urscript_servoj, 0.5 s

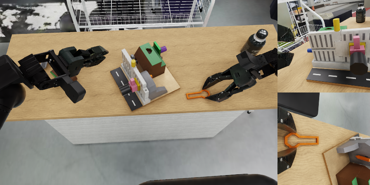R joints -57 -55 75 -69 -33 -7 71, 482 -224 112, -7 71 -70, 100 10 0, 37. L joints -39 50 -39 -85 -37 -35 -30, 600 154 221, 57 -66 -49, -20 47 -86, 22. Camera 136 55 827, 45 -2 -89, -5 -100 0
servoj([-0.9938, -0.9525, 1.3087, -1.2089, -0.5705, -0.1255, 1.2325]) # right
rq_move(156) # right
servoj([-0.6887, 0.8761, -0.6736, -1.4842, -0.6473, -0.6086, -0.5214]) # left
rq_move(196) # left

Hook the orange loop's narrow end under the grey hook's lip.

servoj([-1.0720, -1.0226, 1.2862, -1.3925, -0.5920, 0.0108, 1.2246]) # right
rq_move(255) # right
servoj([-0.6500, 0.8842, -0.6247, -1.6968, -0.4363, -0.3226, -0.7920]) # left
rq_move(192) # left
